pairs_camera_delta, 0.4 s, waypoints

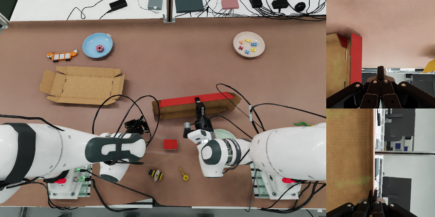R 168 -42 828, -10 -87 48, -5 -48 -88, 4. L -112 52 879, 22 -56 80, -97 -21 13, 0. Camera 938, -2 -33 -94

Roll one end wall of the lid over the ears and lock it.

R: position x=-1 y=+6 z=+6 rotation rx=-1.0 ry=-0.2 rz=-0.4 grip=-4 | L: position x=+0 y=+0 z=+1 rotation rx=+0.1 ry=-0.1 rz=-0.1
